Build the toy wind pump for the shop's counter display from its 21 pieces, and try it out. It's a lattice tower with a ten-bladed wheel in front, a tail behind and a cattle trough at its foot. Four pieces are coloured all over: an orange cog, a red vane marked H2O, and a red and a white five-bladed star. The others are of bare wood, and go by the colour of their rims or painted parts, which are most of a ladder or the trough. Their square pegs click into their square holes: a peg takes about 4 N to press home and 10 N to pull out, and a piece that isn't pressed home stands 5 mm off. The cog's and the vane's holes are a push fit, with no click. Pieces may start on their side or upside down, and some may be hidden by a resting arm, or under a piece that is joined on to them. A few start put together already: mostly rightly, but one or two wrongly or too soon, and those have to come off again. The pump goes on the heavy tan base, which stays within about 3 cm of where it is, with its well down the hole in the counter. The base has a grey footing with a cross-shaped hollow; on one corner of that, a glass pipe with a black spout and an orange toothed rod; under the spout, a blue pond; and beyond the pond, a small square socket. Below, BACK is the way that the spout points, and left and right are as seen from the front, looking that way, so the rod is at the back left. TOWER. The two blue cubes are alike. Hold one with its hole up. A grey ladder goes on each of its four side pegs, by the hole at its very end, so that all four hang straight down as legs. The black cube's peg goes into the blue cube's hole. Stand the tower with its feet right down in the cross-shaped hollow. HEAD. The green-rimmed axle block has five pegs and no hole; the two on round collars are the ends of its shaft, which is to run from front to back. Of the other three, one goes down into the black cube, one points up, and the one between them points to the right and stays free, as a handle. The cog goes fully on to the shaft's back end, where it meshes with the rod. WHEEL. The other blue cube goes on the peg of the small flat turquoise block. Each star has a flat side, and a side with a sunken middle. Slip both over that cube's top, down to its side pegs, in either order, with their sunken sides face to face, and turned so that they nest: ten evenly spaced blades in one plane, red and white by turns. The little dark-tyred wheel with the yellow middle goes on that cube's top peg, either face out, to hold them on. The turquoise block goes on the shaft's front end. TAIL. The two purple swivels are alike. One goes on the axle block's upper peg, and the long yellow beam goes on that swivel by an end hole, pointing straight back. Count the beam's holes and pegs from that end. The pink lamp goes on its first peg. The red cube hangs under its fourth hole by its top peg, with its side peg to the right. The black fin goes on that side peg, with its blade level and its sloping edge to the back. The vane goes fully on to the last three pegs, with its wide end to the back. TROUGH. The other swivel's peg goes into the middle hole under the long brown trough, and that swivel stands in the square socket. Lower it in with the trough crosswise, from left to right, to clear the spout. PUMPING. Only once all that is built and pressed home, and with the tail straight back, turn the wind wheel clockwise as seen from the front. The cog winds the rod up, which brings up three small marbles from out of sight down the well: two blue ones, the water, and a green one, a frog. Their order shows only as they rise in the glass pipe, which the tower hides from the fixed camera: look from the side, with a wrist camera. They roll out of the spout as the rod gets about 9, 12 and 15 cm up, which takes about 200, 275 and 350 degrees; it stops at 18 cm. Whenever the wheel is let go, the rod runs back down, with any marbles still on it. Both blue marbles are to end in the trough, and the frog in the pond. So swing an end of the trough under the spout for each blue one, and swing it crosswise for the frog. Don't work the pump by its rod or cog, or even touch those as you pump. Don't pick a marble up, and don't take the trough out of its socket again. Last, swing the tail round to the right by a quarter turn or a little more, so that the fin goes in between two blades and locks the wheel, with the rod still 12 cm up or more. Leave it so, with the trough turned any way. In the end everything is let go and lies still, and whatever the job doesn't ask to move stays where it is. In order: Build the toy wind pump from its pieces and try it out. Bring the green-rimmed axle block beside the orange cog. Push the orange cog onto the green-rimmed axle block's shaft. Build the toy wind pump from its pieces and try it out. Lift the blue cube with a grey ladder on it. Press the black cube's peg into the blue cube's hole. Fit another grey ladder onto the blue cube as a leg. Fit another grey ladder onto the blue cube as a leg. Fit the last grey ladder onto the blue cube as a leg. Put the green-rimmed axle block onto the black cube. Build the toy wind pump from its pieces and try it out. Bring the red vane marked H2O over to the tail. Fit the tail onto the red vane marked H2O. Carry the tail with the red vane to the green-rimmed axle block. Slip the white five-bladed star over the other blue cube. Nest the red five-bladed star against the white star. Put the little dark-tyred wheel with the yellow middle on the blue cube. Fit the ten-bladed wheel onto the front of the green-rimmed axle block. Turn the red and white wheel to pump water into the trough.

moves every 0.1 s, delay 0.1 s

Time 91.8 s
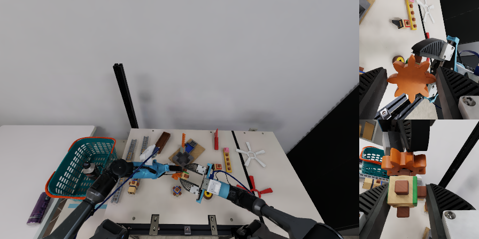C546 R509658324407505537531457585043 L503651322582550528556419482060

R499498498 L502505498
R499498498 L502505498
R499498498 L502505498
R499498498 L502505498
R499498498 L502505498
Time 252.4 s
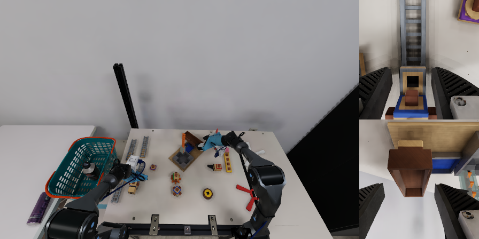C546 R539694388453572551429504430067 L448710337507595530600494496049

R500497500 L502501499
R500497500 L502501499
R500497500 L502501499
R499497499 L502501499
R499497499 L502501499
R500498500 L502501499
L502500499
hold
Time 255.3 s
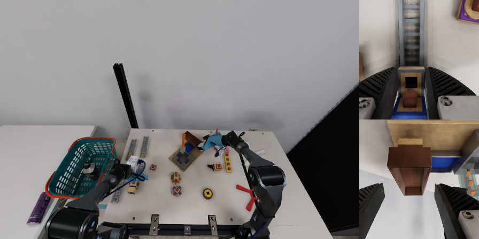C546 R539693388453571552429504430067 L448710337507595530600494496032

R496479476496503509480 L500482500
R494471469495503512488 L502476502501500499490
R493468469495503514500 L505473506504500498490
R493468471495504514500 L508473508505500498490
R495479480496503510500 L507479507504500498490
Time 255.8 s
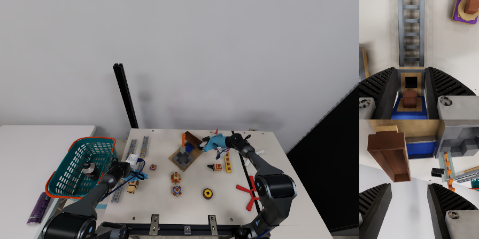C546 R536680378445566551428493431048 L449704337508595530600493496032

R495479481497503510500 L516482512506501495490
R494477479498502510500 L526483517508501492490
R493471475499502512500 L534482523510501489490
R494478481499502509500 L526483521510500491490
R493478480498501510500 L528482523511500491490
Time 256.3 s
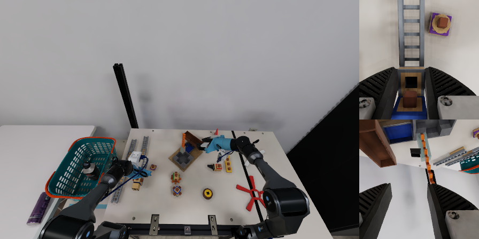C546 R533669369438558552429485432048 L457699340517592535598483495032

R492477476498501511500 L532482524512500490490
R490473471499500512500 L538479528513500488490
R493480479499500510500 L529482523511500490490
R491485476498499510500 L529480523510499489490
R490487471497499512500 L533479523511499488490
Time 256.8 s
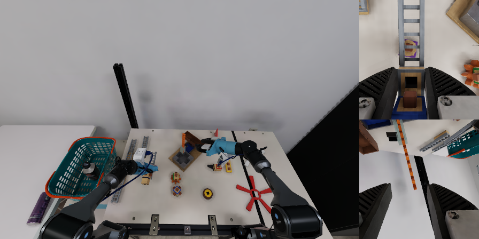C546 R530659360431550552432477431048 L469695346529585544595471493032

R488486464497498513500 L538476525512498487490
R487495463495497513500 L539472526513497486490
R487505463493497512500 L539470526512496485490
R487511466492497511500 L536470525512495485490
R491511476493498508500 L535469524511494484490
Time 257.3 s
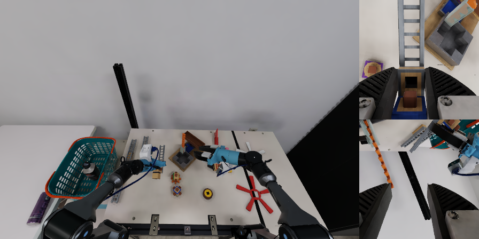C546 R525657345422541548438463430048 L483687352542572555589455491032

R493509484495499505500 L535467523511493483490
R495507491496499503500 L530469521510494485490
R497505495497500503500 L530466520511493484490
R498503498498500502500 L530464520511491483490
R498502498 L523469518509492486490
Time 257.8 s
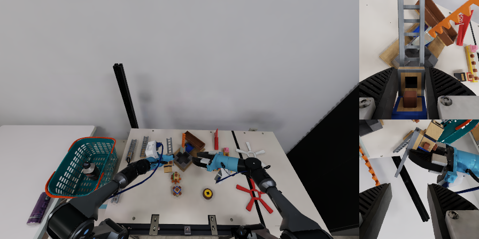C546 R523660341420540545441459431048 L496678358551556566577437493032

R498501499 L519471517508491487490
R498501499 L516473515507490487490
R498501499 L516473513507491487490
R498501499 L510479511506493490490
R499501499 L509480510505493490490
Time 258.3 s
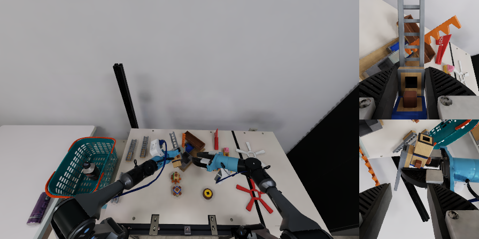C546 R523660341420540545441459431048 L502671361550544575567426499032

L509481509505492491490
R499502499 L509481508505492491490
R499502499 L507481508504492491490
L504482507504494493490
L504482506503490491490
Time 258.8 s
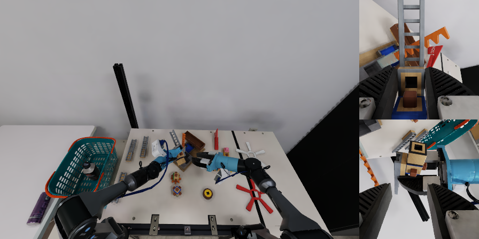C546 R523659341420539545441458431048 L505668363547538580559419504032

L505482506502485488490
L503485505502487490490
L500488504502488492490
L498490502502488494490
L499491502501491495490
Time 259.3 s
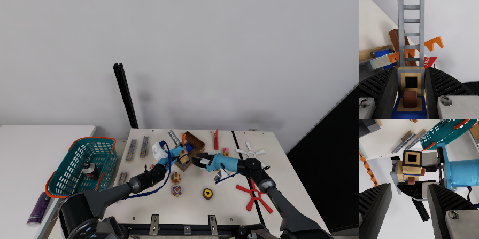C546 R523660341419539545441458431048 L506666363537534586548413513032

L499491503502494497490
L501490503502497499490
L502490503503499499490
L502490503
L502491502
